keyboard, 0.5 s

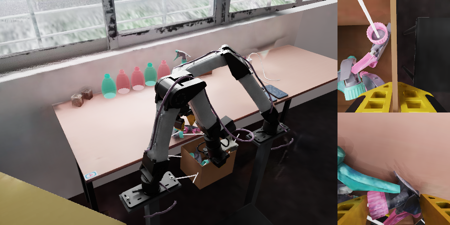R 82 713 968, 20 97 -14, 70 -4 72, 59. L 210 788 801, 27 95 17, 53 0 -84, 3. Camera 739, 0 55 84, 100 0 0

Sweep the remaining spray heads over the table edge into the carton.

R> x1 L> r1 w1 x3
